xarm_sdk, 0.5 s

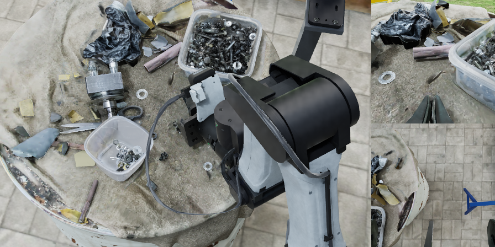R 278 -354 322, 49 0 -87, -1 -100 -1, 98. L 251 8 31, 63 -71 -31, -75 -66 0, 5. Camera 177 428 792, 8 -43 -90, -98 -18 0
right.set_servo_cartesian([277.8, -354.4, 322.2, -179.5, -29.6, -0.8])
right.set_gripper_position(850)
left.set_servo_cartesian([250.6, 8.0, 31.1, 179.8, -71.8, -48.5])
left.set_gripper_position(42)

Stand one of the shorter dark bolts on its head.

right.set_servo_cartesian([277.8, -354.4, 322.3, -179.5, -29.7, -0.8])
left.set_servo_cartesian([254.7, 3.8, 21.5, 179.7, -72.3, -48.7])
left.set_gripper_position(10)
